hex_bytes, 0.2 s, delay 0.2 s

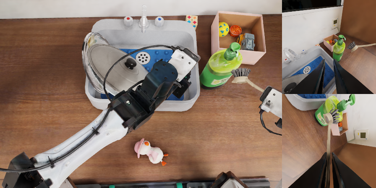R 399 618 219, 6 75 66, 38 -63 68, 14. L 130 588 316, 60 35 72, 75 5 -66, 21. Camera 894, 1 93 36, 100 -1 0

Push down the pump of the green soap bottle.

8038007F97F780980EFFF8BF8909C377785181AFBC
